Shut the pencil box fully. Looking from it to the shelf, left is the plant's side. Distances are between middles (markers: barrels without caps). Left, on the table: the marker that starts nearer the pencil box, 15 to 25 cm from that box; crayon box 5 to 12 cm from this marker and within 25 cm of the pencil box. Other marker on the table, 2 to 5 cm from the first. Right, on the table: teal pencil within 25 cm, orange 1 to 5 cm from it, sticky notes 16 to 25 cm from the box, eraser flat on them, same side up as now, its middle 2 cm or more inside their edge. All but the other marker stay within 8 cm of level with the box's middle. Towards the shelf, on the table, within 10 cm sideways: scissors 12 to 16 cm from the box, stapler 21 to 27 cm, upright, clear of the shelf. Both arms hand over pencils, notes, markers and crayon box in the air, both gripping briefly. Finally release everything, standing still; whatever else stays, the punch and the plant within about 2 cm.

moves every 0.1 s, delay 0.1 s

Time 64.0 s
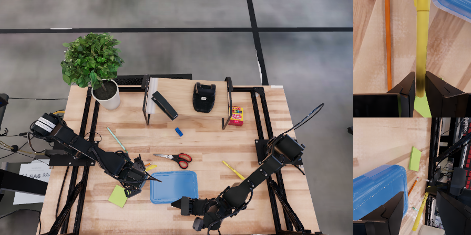C566 R500733256412546509454411499032 L452747287505600503543500410008

L497514498499496502493
L498513498500497501493
L498512498500497502493
L500510499500497501493
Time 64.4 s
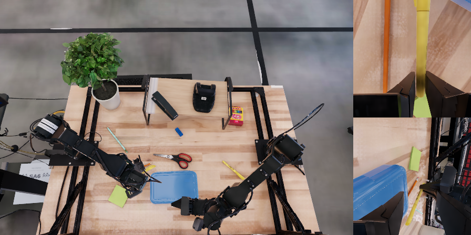C566 R500733256412546509454411499032 L451752286502600502548501412008

L499510499500497501493
L499509499500497501493
L498508499
L499507499500498501493
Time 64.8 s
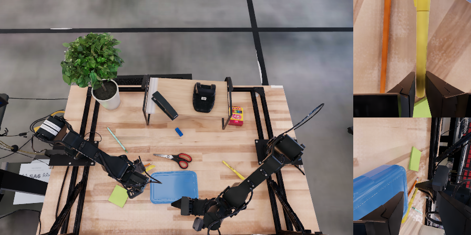C566 R500733256412546509454411499032 L451756286500600502551502414008

L499507499
L499506499500498501493
L499505499
L500504499
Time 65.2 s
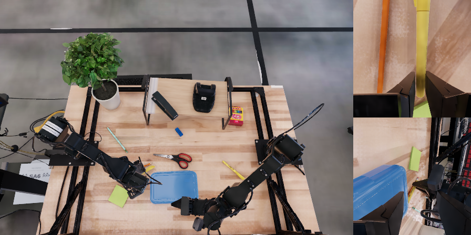C566 R500733256412546509454411499032 L450759286499600503552503415008

L500503500500499501493
L499504500
L500504500
L500504500
